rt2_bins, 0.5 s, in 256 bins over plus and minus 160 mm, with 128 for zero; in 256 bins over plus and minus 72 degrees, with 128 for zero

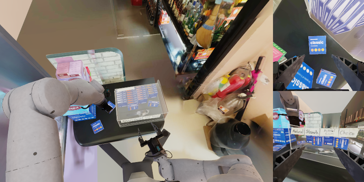R 296 -69 82, 95 30 0, 30 -95 0, 81. L 455 174 56, 6 -3 -100, -72 -70 -2, 78. Camera 115 6 868, 48 -6 -88, -12 -99 0

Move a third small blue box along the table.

0 128 128 128 128 128 128 3 128 127 127 127 128 130 14
